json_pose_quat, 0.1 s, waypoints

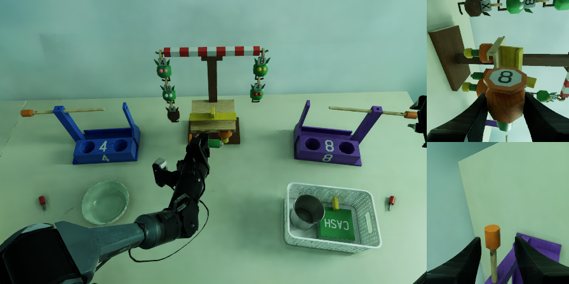R 489 -543 177, 56 -9 -82, -81 13 -57, 41. L 404 23 183, 96 -20 -19, 19 -4 98, 42. Camera 16 -12 766, 56 1 -83, 0 -100 -2
{"right": {"position": [0.489, -0.543, 0.177], "rotation": [0.193, -0.620, 0.725, -0.229], "gripper": 0.041}, "left": {"position": [0.404, 0.023, 0.183], "rotation": [0.493, 0.600, 0.485, 0.402], "gripper": 0.042}}

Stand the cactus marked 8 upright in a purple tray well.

{"right": {"position": [0.449, -0.493, 0.207], "rotation": [0.196, -0.617, 0.726, -0.230], "gripper": 0.042}, "left": {"position": [0.404, 0.024, 0.184], "rotation": [0.497, 0.599, 0.484, 0.401], "gripper": 0.031}}
